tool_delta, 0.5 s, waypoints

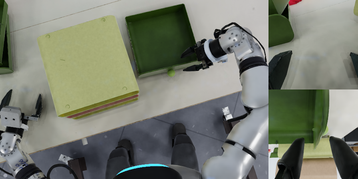R 149 760 205, -64 75 -16, 22 -1 -97, 35. L -333 800 114, 10 25 96, 98 14 -14, 82. Camera 824, 0 99 16, 100 0 0

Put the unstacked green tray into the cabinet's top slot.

R513502512499500498499 L500500500
